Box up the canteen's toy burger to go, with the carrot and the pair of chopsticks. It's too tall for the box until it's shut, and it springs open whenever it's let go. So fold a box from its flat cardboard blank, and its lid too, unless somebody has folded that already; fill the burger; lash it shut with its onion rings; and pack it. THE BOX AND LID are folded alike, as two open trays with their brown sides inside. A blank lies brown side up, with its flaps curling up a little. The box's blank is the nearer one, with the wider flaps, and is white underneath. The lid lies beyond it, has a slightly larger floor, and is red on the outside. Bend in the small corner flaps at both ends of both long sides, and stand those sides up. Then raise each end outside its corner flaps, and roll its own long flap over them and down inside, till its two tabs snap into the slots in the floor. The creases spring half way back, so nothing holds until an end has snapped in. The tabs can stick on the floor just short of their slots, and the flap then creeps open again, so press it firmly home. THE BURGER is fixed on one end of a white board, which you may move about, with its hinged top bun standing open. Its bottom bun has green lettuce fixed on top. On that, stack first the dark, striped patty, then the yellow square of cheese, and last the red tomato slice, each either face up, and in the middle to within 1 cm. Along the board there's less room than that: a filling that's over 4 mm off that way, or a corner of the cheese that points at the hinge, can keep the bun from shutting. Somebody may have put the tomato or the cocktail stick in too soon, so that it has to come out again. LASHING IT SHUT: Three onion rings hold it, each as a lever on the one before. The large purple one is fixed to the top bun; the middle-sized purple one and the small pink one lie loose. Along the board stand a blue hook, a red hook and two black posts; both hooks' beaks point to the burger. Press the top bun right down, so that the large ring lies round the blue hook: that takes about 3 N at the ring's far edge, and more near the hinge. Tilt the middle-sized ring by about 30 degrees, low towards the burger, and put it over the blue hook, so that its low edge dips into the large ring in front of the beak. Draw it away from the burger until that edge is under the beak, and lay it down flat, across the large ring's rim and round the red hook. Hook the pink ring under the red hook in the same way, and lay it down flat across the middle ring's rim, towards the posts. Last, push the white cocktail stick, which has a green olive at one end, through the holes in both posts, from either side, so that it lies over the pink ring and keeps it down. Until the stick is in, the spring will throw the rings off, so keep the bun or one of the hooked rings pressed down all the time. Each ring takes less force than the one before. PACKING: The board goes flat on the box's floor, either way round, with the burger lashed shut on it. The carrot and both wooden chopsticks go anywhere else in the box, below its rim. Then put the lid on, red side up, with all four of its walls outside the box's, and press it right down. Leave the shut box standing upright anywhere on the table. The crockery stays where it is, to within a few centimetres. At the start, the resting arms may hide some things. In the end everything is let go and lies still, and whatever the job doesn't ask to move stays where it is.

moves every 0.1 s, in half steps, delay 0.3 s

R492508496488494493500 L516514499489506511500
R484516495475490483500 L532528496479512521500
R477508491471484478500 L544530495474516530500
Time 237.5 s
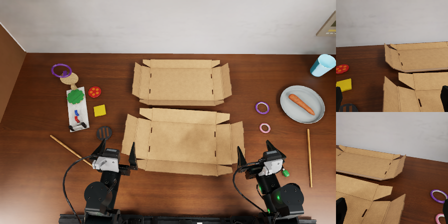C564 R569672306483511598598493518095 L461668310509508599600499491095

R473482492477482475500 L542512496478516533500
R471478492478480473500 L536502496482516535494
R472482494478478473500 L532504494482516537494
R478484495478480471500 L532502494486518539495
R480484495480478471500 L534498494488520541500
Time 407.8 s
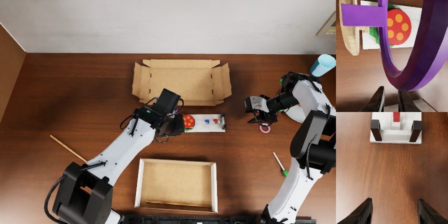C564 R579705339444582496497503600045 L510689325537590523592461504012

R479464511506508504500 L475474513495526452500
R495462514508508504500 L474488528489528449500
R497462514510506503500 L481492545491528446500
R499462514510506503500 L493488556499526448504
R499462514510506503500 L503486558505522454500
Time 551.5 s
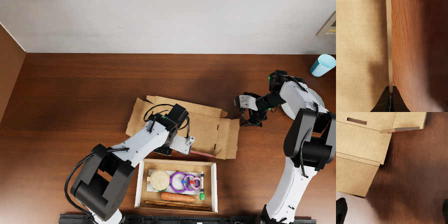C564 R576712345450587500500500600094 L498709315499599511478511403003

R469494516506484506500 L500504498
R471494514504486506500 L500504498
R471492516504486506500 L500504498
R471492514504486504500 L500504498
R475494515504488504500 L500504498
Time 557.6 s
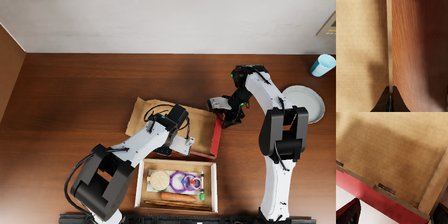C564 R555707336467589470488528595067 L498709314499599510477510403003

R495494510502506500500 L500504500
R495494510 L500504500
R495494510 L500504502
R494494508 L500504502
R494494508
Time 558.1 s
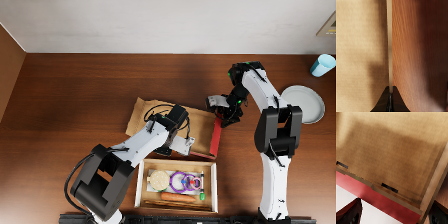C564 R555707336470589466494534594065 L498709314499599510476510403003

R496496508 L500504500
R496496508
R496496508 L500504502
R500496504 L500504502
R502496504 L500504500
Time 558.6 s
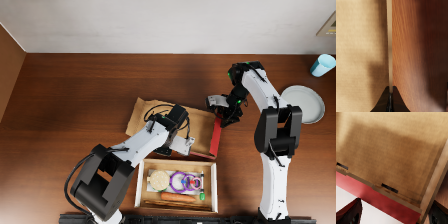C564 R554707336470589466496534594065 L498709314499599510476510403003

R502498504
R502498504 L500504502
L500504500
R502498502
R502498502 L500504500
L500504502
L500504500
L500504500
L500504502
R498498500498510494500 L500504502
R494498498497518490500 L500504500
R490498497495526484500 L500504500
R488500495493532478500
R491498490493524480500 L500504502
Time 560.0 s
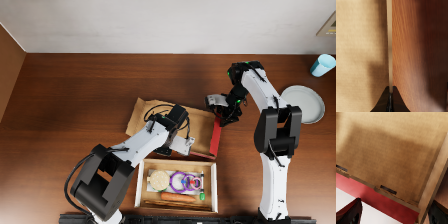C564 R553706337469589467498534594065 L498709314499599510476510403003

R499498488495516484500 L500504502
R507500490495510488500 L500504500
R511500489497506488500 L500504500
R511500489497504488500 L500504502
R511500489497504490500 L500504500
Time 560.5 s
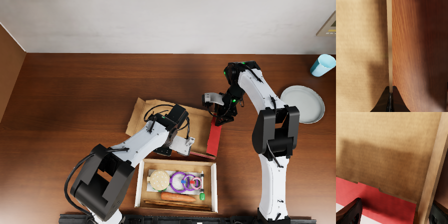C564 R550706338469590469510536593065 L498709314499599510476510403003

R511500489497502490500 L500504500
R512500491497500490500 L500504502
R512502493498500492500 L500504500
R510502493498500494500 L500504502
R510502493 L500504500
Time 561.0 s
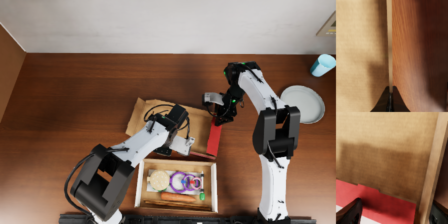C564 R550706338470590470513535593065 L498709314499599510476510403003

R510502493 L500504502
R508502496 L500504502
R506502496 L500504502
R506502498 L500504502
R506502498 L500504502
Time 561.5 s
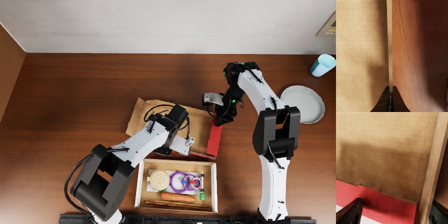C564 R550706337471591470514535593065 L498709314499599510476510403003

R504502498 L500504502
R504502498 L500504502
L500504502
L500504502
R500506500500500494500 L500504502
R496512502501500488500 L500504502
R492516504503500482500 L500504502
R486518505505500480500 L500504502
R484518507505500484500 L500504502
R484516507503500490500 L500504502
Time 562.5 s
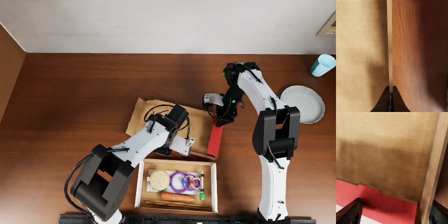C564 R552706337475592469515535592065 L498709314499599510476510403003

R484516509 L500504502
R484514509 L500504502
R484514509 L500504502
R484514509 L500504502
R484514509 L500504502
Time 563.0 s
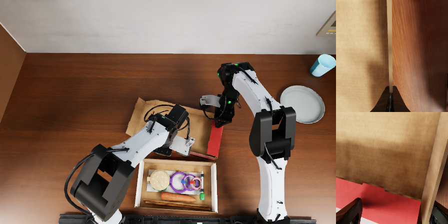C564 R552707336485594470518533593065 L498709314499599510476510403003

R484514509 L500504502
R486512507 L500504502
R488512507 L500504502
R490510505 L500504502
R494510504 L500504502
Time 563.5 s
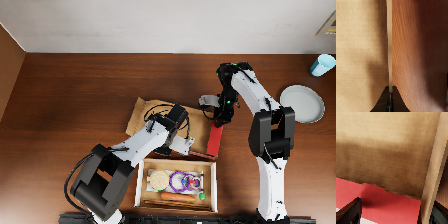C564 R551707336486594470518532593065 L498709314499599510476510403003

R496508504 L500504502
R498504504 L500504502
R502498504 L500504502
R504494504 L500504502
R504494504 L500504502
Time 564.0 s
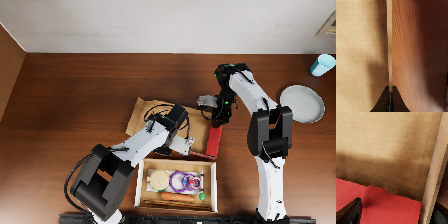C564 R549709336484594469518533593065 L498709314499599510476510403003

R504494504 L500504502
R504494504 L500504502
R504494504 L500504502
R504494504 L500504502
R504494504 L500504502
R504496502 L500504502
R504496502 L500504502
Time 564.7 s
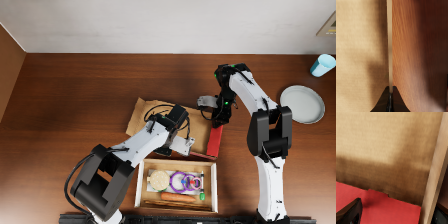C564 R549709337484594470518533593065 L498709314499599510476510403003

R504496500 L500504502
R504496502 L500504502
R504504502502500494508 L500504502
R504510504501502488508 L500504502
R502516502501502484500 L500504502
R500520500501502480500 L500504502
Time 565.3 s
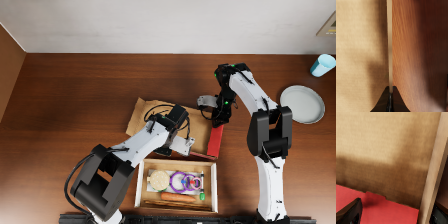C564 R549709337484594470518532593068 L498709314499599510476510403003

R500524500499502480500 L500504502
R498522500499502486500 L500504502
R500520498497500490500 L500504502
R500518496496500494500 L500504502
R498516496496500494500 L500504502
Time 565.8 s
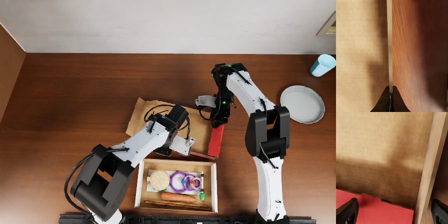C564 R550710338492596472521529593072 L498709314499599510476510403003

R500516494 L500504502
R500516494 L500504502
R500514494 L500504502
R500512492 L500504502
R498510494 L500504502
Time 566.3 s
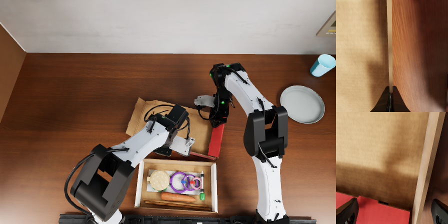C564 R550710339493596473522528593072 L498709314499599510476510403003

R500506496 L500504502
R502504498 L500504502
L500504502
L500504502
L500504502
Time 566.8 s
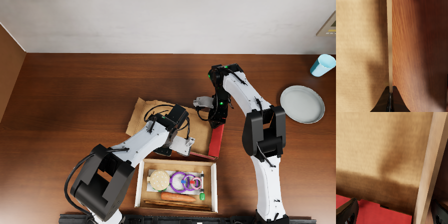C564 R550712338494596471522529593072 L498709314499599510476510403003

L500504502
R508500500506514496506 L500504502
R516498499512530493506 L500504502
R524494495513544489508 L500504502
R500500500500500500506 L500504502
R500500500500500500500 L500504502
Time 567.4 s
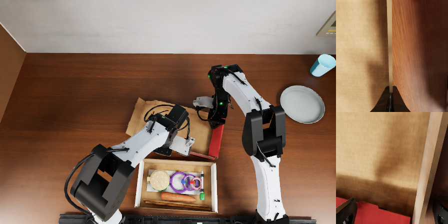C564 R549713339494596472525529593078 L498709314499599510476510403003

R498502506500492504500 L500504502
R498500504502496504500 L500504502
R498500504502496504500 L500504502
R510494503510500503500 L500504502
R520486501520506503500 L500504502
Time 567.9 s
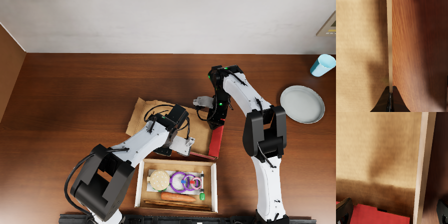C564 R550713339495596473530527592083 L498709314499599510476510403003

R520486497516504501500 L500504502
R518482491506504500500 L500504502
R518482491 L500504502
R516482491 L500504502
R516482491 L500504502
R516482491 L500504502
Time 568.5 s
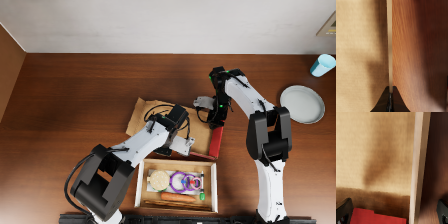C564 R549714340493598481529520593083 L498709314499599510476510403003

R516482495 L500504502
R514484499 L500504502
R512486501 L500504502
R508490502 L498504502
R506492502 L498504502
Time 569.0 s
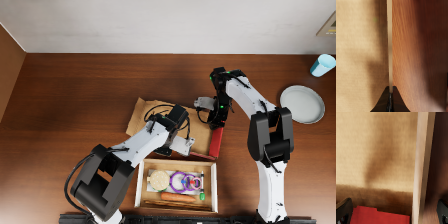C564 R550713339492598481530520593083 L498709314499599510476510403003

R502496502 L498504502
L498504502
L500504502
R506496500506512494500 L498504502
R512496497507526490500 L498504502
R518494497509540485500 L498504502
R518498497509548483500 L500504502
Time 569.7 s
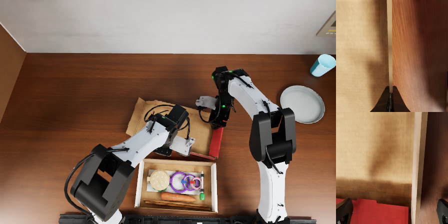C564 R551712339492598482532519593083 L498709314499599510476510404003

R516502493507552488500 L498504502
R516504491507554490500 L498504502
R513506487506556492500 L498504502
R511508485504558494500 L498504502
R509510485502558496500 L498504502
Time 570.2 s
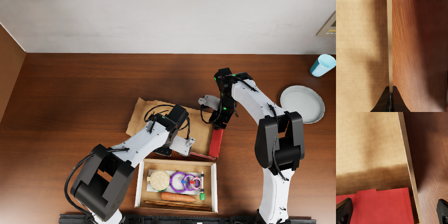C564 R554710337497599490555510583083 L498709314499599510476510404003

R509510483502558496500 L498504502
R507512484502558496500 L498504502
R505512484502558496500 L498504502
R501512482502558496494 L498504502
R497514482502558496494 L498504502
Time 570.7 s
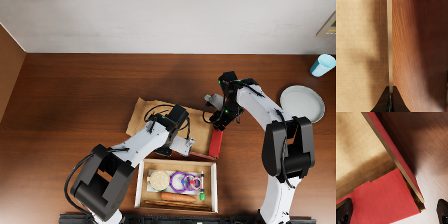C564 R557709335497600494577506563083 L498709314499599510476510404003

R493514482502558496488 L498504502
R489514483502558494488 L498504502
R489516483502558492488 L498504502
R489516485502560492488 L498504502
R489518487502560492488 L498504502
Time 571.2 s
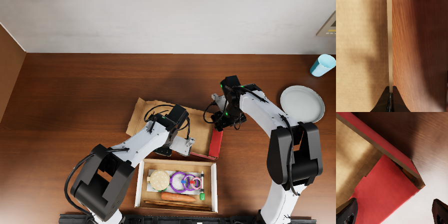C564 R557709331497600498595503531068 L498709314499599510476510404003

R485518487500560492488 L498504502
R483518491500556494488 L498504502
R480520493500550494488 L498504502
R480520495500544496488 L498504502
R486524497500534496488 L498504502
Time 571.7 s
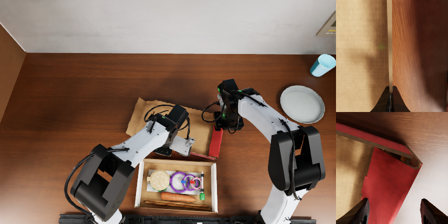C564 R555709329498600499600501498046 L498709314499599510476510404003

R490530497500526498488 L498504502
R494534496498518498488 L498504502
R496532494498512498488 L498504502
R498530492496508496490 L498504502
R496530492496504498494 L498504502
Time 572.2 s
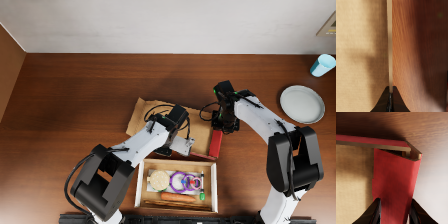C564 R552710329499600500598501481027 L498709314499599510476510404003

R496528492 L498504500
R494528492 L498504502
R494528492 L498504500
R494528492494500498506 L498504502
R496528492 L498504502
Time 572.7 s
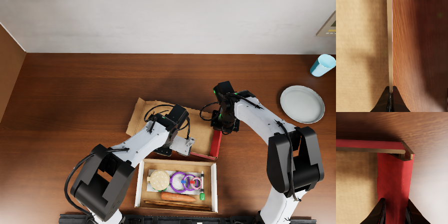C564 R552710329499600501597501476019 L499709314499599511476510404003

R496528492 L498504500
R494528492 L498504502
R496528492 L498504502
R496528492 L498504500
R496528492 L498504500
R496526492494500498514 L498504500
R496524492494500498509 L498504500
R494520492494500498500 L498504500
R494510494 L498504500
R496510494 L498504500
R496510494 L498504500
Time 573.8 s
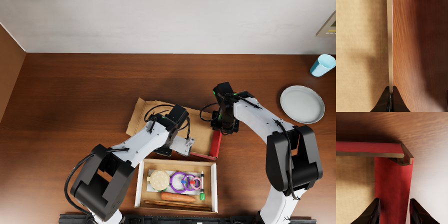C564 R553711329500600501597501476029 L499709314499599511476510404003

R496510494 L498504500
R496510494 L498504500
R496510494 L498504500
R496506498 L498504500
L498504500
L498504500
L498504500
